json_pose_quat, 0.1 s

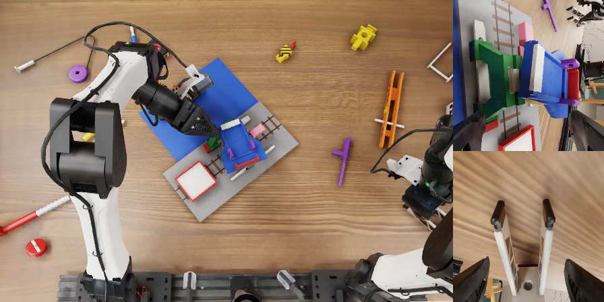R 167 -418 53, -31 -28 -91, 63 -78 3, 63. L 341 69 102, -30 -79 -54, -53 -33 78, 68. Camera 29 21 890, 31 1 -95, -1 -100 -1
{"right": {"position": [0.167, -0.418, 0.053], "rotation": [0.084, 0.922, 0.323, -0.198], "gripper": 0.063}, "left": {"position": [0.341, 0.069, 0.102], "rotation": [0.481, 0.815, -0.324, 0.006], "gripper": 0.068}}

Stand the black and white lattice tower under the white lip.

{"right": {"position": [0.164, -0.419, 0.043], "rotation": [0.074, 0.917, 0.334, -0.207], "gripper": 0.064}, "left": {"rotation": [0.481, 0.815, -0.323, 0.006]}}
